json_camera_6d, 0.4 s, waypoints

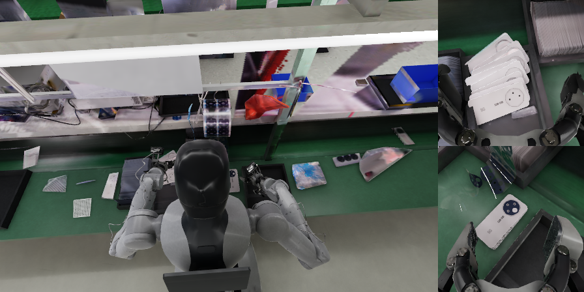R 161 163 1294, -59 -28 75, 73 -57 36, 88. L -322 81 1295, 6 -40 92, 100 4 -5, 120. Camera 1368, -2 -53 -85
{"right": {"position": [0.161, 0.163, 1.294], "rotation": [-0.330, -0.768, -0.549, 0.734, -0.575, 0.363], "gripper": 0.088}, "left": {"position": [-0.322, 0.081, 1.295], "rotation": [0.015, -0.917, -0.399, 0.998, 0.037, -0.046], "gripper": 0.120}}

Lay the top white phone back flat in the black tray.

{"right": {"position": [0.150, 0.166, 1.318], "rotation": [-0.621, -0.591, -0.516, 0.354, -0.798, 0.488], "gripper": 0.088}, "left": {"position": [-0.322, 0.081, 1.295], "rotation": [0.015, -0.917, -0.399, 0.998, 0.037, -0.046], "gripper": 0.120}}
